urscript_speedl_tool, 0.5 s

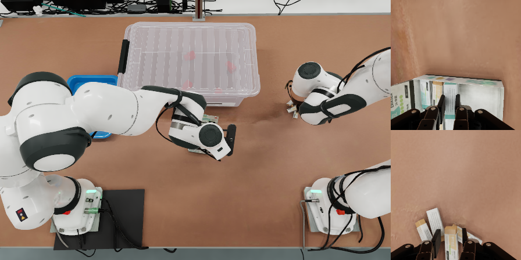R 475 1008 485, 28 96 6, 25 -1 -97, 35. L 55 992 329, 5 95 29, -15 30 -94, 18. Camera 1040, -1 94 35, 100 1 0

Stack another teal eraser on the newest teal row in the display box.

speedl(in_tool([0.000, 0.000, 0.000, 0.00, 0.00, 0.00]), a=5) # right
rq_move(156) # right
speedl(in_tool([-0.002, 0.002, 0.018, 0.00, 0.00, 0.08]), a=5) # left
rq_move(254) # left
